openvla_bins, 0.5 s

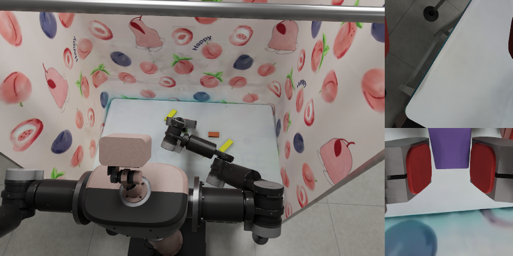R -43 -29 1414, 4 -2 100, -99 -17 3, 28. L -625 28 1007, 8 -6 99, 83 -55 -10, 106. Camera 1231, 0 -53 -85

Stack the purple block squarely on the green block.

127 130 131 128 128 128 66 128 128 128 128 128 128 255
